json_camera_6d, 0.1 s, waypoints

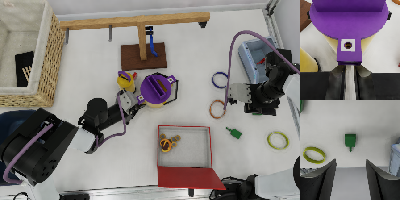R 388 15 770, 2 32 95, 2 -95 32, 50. L -32 13 814, 82 -43 38, 55 78 -29, 8. Camera 811, -1 -33 -94
{"right": {"position": [0.388, 0.015, 0.770], "rotation": [-0.999, -0.015, 0.031, 0.024, -0.946, 0.322], "gripper": 0.050}, "left": {"position": [-0.032, 0.013, 0.814], "rotation": [0.177, -0.447, -0.877, 0.550, 0.784, -0.289], "gripper": 0.008}}

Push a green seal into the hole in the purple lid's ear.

{"right": {"position": [0.388, 0.022, 0.786], "rotation": [-0.999, -0.029, 0.020, 0.034, -0.945, 0.326], "gripper": 0.050}, "left": {"position": [-0.031, 0.015, 0.814], "rotation": [0.181, -0.447, -0.876, 0.552, 0.783, -0.286], "gripper": 0.000}}
